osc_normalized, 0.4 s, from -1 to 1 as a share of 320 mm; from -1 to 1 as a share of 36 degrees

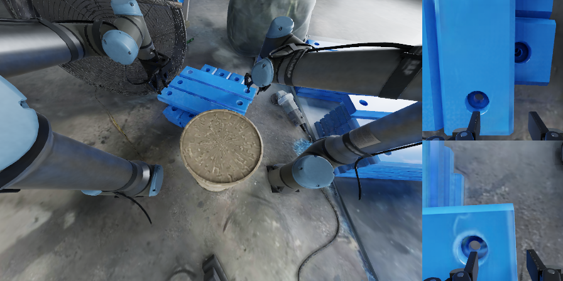R 476 -272 127, 14 -8 -99, -46 -89 1, 54. L 457 238 163, 0 -1 -100, -89 46 0, 53. Camera -68 -3 630, 42 -3 -91, -3 -100 1

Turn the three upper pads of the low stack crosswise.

[-0.006, 0.003, 0.040, 0.000, 0.000, 0.000, -0.23, 0.002, 0.000, 0.005, 0.000, 0.000, 0.000, -0.23]
